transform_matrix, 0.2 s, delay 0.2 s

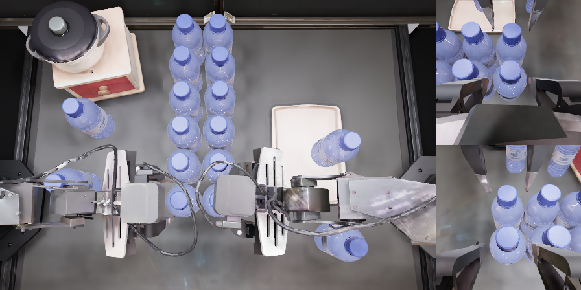R 11 -17 155, 2 67 -75, 100 -2 0, 56. L 13 83 153, 3 -66 -75, -100 -3 0, 55. Camera 6 -6 688, 18 1 -98, -1 -100 -1
right matrix: 0.014 1.000 0.016 0.011 0.746 -0.021 0.665 -0.017 0.666 0.003 -0.746 0.155; gripper: 0.056
left matrix: 0.024 -0.999 0.026 0.013 -0.754 -0.035 -0.655 0.083 0.656 -0.003 -0.755 0.153; gripper: 0.055

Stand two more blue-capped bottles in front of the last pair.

right matrix: 0.008 1.000 0.011 0.000 0.717 -0.014 0.697 -0.058 0.697 0.002 -0.717 0.212
left matrix: 0.038 -0.999 0.026 0.013 -0.735 -0.046 -0.677 0.118 0.677 0.007 -0.736 0.206; gripper: 0.056
